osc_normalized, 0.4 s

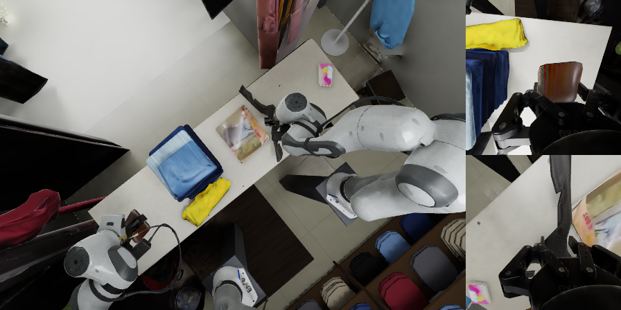R 432 -293 62, 0 0 -100, 58 81 0, 54. L 457 441 214, 0 -1 -100, -8 100 -1, 80. Camera 385 9 1129, 6 -4 -100, -63 -78 0

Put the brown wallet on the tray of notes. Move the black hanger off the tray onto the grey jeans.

[-0.038, -0.548, -0.030, -0.004, 0.000, -0.160, 0.65, -0.015, -0.482, 0.440, 0.006, -0.004, -0.022, 0.06]
